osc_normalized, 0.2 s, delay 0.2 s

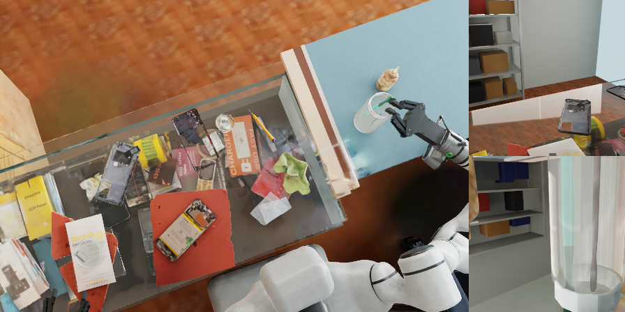R 341 -357 174, 74 63 23, -64 76 0, 16. L 201 478 117, 85 -40 -34, -42 -91 0, 62. Camera 157 100 1252, 19 -7 -98, -35 -94 0

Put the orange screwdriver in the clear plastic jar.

[0.020, 0.114, 0.118, -0.156, -0.052, 0.084, 0.45, 0.000, 0.000, 0.000, 0.000, 0.000, 0.000, -1.00]
